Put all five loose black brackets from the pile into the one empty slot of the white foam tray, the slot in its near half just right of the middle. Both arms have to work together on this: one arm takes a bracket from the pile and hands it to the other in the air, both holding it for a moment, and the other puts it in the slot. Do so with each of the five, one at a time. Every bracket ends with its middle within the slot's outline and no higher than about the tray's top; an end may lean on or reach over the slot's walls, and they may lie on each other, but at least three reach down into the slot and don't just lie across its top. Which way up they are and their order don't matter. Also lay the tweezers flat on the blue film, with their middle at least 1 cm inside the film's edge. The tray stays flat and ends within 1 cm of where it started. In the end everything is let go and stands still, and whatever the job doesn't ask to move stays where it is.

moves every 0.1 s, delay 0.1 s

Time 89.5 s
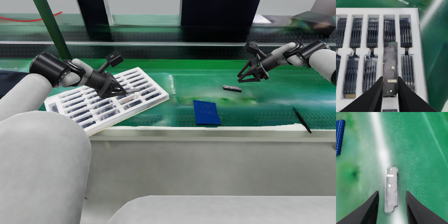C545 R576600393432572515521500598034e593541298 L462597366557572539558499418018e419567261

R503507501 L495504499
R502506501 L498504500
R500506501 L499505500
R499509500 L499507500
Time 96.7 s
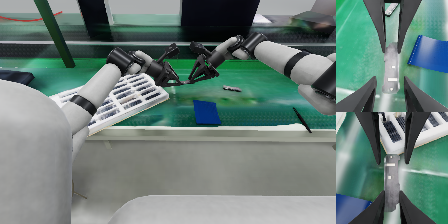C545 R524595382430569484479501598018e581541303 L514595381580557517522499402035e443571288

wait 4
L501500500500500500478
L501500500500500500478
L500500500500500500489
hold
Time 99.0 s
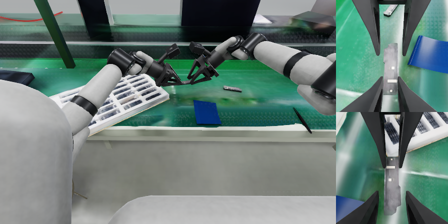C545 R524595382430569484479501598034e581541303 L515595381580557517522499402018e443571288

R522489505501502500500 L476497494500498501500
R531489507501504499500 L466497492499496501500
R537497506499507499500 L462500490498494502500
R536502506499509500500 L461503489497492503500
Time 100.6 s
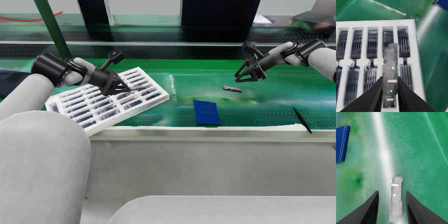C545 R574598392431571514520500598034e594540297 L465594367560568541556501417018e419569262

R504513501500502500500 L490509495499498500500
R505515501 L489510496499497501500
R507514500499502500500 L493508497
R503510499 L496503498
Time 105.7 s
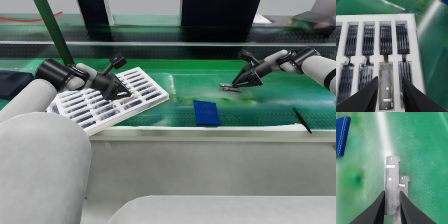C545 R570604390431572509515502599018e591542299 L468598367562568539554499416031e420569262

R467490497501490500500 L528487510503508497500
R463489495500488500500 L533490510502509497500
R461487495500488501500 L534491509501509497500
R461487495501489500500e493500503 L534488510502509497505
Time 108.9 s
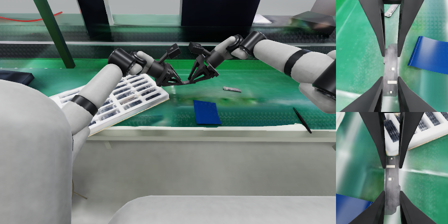C545 R524595382431571485480501598018e580540303 L515595381580558517522499402018e443571288

hold
hold
L500500500500500500506
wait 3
R499499500500499500517
R499500499500499500517
R500500499500499500511
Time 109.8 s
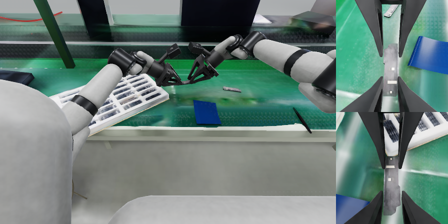C545 R523595382431571485479501598028e580539303 L515595381580558517522500402018e443571288

hold
hold
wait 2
R506496501 L493499499
R511492502 L486499497
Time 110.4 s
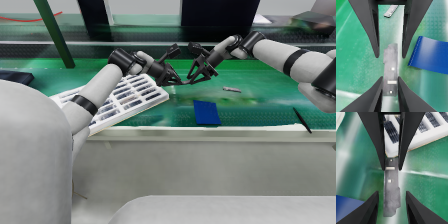C545 R523595382431571484479501598034e580539303 L515595381580558517522500402018e443571288

R522490504500503499500 L476498494500498500500
R532490506500505499500 L468497492499496500500
R539496507500507499500 L464501489498494501500
R537504506500509500500 L462503489498492502500
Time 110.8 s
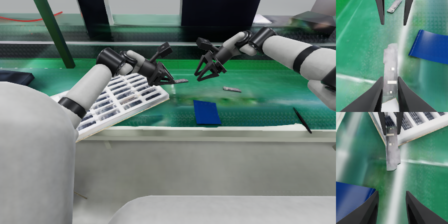C545 R532592384431572487482501598034e583538302 L506593379579558521525501403018e437570284

R533506506500509500500 L466503490498492502500
R536508506500510500500 L466503490498492502500
R535510506499510500500 L466502489498491502500
R537511506499510500500 L463503489498491502500
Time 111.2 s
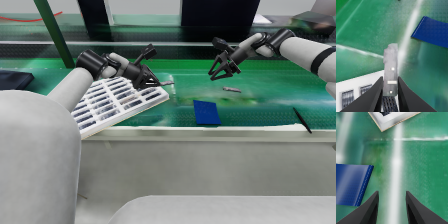C545 R545593386430572495493500600034e588537300 L492593375575560528535500406018e430570276

R524507504500507500500 L478504492498495501500
R526508504500507500500 L478504492498494501500
R530508506500509500500 L472501490499492501500
R537510506500511500500 L463502489499491502500
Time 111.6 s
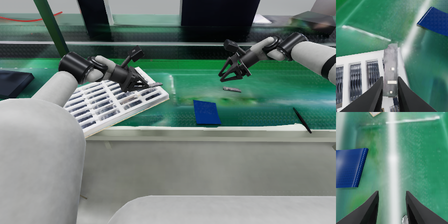C545 R556596388430572502503500600034e591538298 L482593372571562535544500410018e425570270

R526508504500507500500 L477505492498495502500
R526508504500507500500 L480506491498495501500
R527509505500508500500 L476503490499493501500
R528511504500508500500 L472505490498493502500
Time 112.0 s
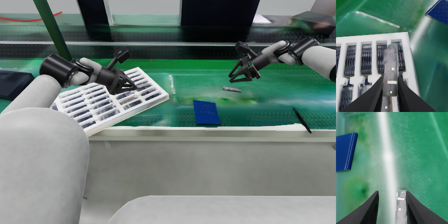C545 R567598390431571510514500599034e593539298 L471593369566563541552501415018e421570264

R518509502499505500500 L484506492497496501500
R511511501500503500500 L491508494498498500500
R508512502500502500500 L492509496500498500500
R507515500499502500500 L491511496500497500500
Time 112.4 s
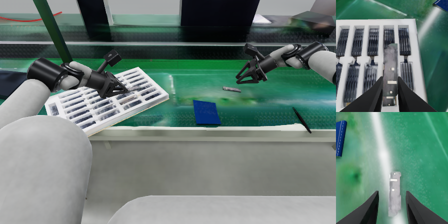C545 R575601392432571515521499598034e593540298 L464595367562565543557500418018e419570259

R505514499e500509500 L493509496
R502509499499501500500 L497505497
R501509498 L499504499
R500508499 L499505500
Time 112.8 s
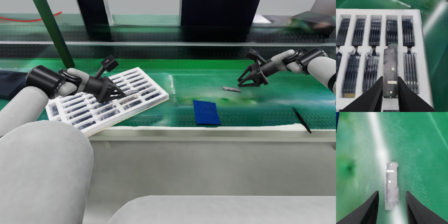C545 R577605392432572517523500597034e592543298 L461599366561565545559500419018e419572257

R500510499 L499507499
R499510500 L499509499499499500500
R501511499 L499509499
R500508498 L499506499
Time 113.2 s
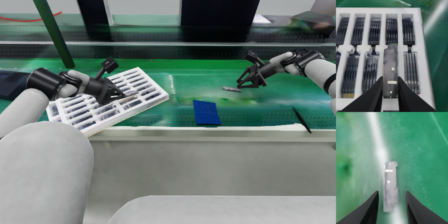C545 R577607393432572517524499597034e592545299 L461600366561565545559500419018e419572257

R499505498 L499504499
R499503498 L500503499
R500502498 L500502500
R501502499 L500502500
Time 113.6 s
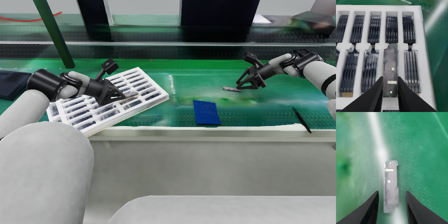C545 R577608393432572517524500597034e591546299 L461601365561566545559500419018e419573256

L500502500
hold
hold
hold
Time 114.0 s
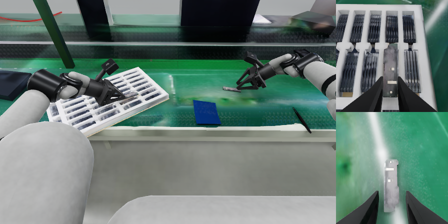C545 R577608393432572517524500597034e591546299 L461601365561566545559500419018e419573256

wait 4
R499503500 L500503499
R499506500 L500506499
R500506500 L500507499
R500506500 L500506500
R500505500 L500505501
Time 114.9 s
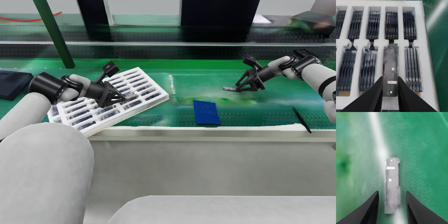C545 R577610392432572516524500597034e591547299 L461604365561566545559500419018e419573256

R499504500 L500504500
R500503500 L501502500
hold
hold
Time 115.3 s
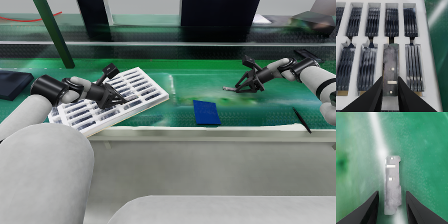C545 R577612392432572516524500597034e590548299 L461605365560566544559500419018e420574256

hold
hold
R500499501501500500479 L500499501500500500514
R500499501501500500479 L500500500500500500514
R500499501500501500490 L500500500500500500509
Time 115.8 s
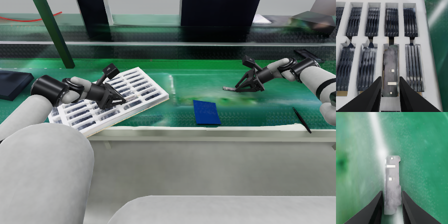C545 R577612392432572516523500597021e590549299 L461606365561566544559500419026e420574256

hold
hold
hold
R501500500500500500506
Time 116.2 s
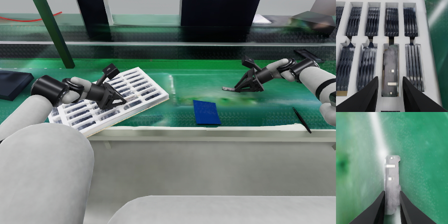C545 R576612392432571516523500597018e590548299 L461606365561566544559500419031e420574256

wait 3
R500494500 L500493500
R499488500 L501486500
R492480500501498500500 L509480503500503500500
R486475500501496500500 L518475505501505499500
R476478499501492500500 L527481506500507498500
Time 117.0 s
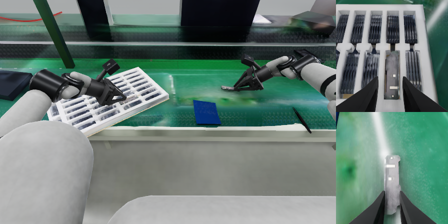C545 R574609391431571513521502598018e591545299 L462601367561566545558501419031e420572258

R467482498501489500500 L533487506500509497500
R468489496501490500500 L529490506500508497500
R465491494500490501500 L527489509501507498500
R464489495500489501500 L532490509501509498500
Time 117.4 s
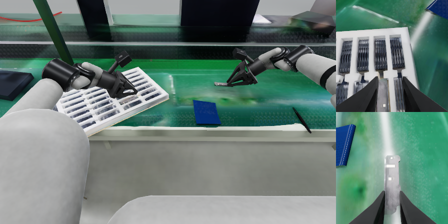C545 R564603390430572506510500600018e590542299 L474596369567564539550500414031e422570265

R464488495500489500500 L534490509501510497500
R462488495501489500500 L532489510501509498505
R462488494500488500500 L534489510501509498505
R465490494499489500500 L534489508501510497500
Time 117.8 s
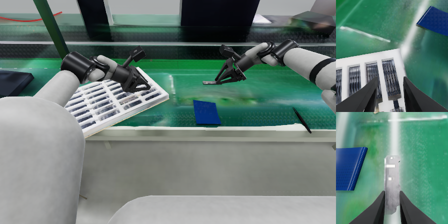C545 R550600387430571496496501600018e587541301 L486594373572562531540500408033e427570273

R462491494500491501500e490502504 L533490508501509497500
R464492494501493501500e493501503 L533492508500508498500
R469494494501494500500 L530493506500508498500
R472497495500496500500 L528496506501507498500
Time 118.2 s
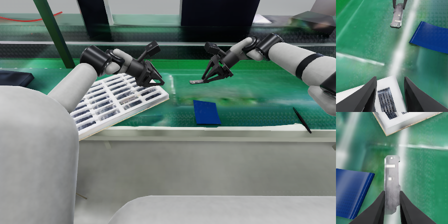C545 R537597385431571488484501599018e583541302 L499591377577559523529499404035e433569281

R471495496500497500500 L524500506500505499500
R475494497 L521502502499504499500
R481496498 L517502501500503499500
R487498498 L514504502
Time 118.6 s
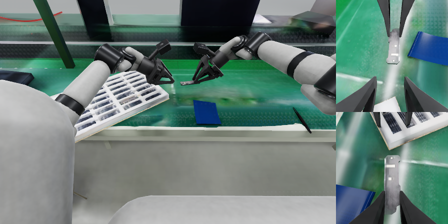C545 R528596383432571485480502598018e581541303 L508591380579558520524500403035e438569286

R490499498 L513507501500502500500
R491498499 L510505501
R494497500 L508503501
R496498499 L506503501
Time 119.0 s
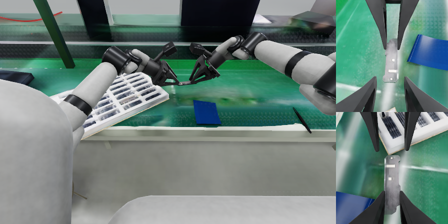C545 R525596382432571485481502598018e581540303 L512593380580557518522500402035e441570287

R497498500 L506504501
R497498500 L506505502
R498498500 L506504501
R499498500 L504502500
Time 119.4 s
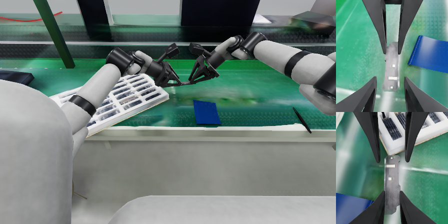C545 R524596382432571485480502598018e581540303 L514595380580557518522500402035e443571288

R498499500
hold
hold
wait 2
L500500500500501500478
